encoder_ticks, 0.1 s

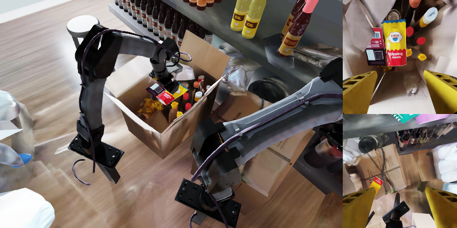R joints -46 76 97 -82 -5 -9, 202 -421 652, 40 -28 -87, -58 -81 0, 93. L joints -15 114 78 -41 2 8, 400 117 375, 21 -8 -97, -39 -92 -1, 89. Camera -202 -189 1094, 53 24 -82, 42 -91 0
1521,2911,3147,1113,1988,1942,93,1877,3347,2936,1586,2066,2137,89

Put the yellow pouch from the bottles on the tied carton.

1521,2911,3147,1113,1988,1942,93,1886,3385,2893,1663,2067,2122,88
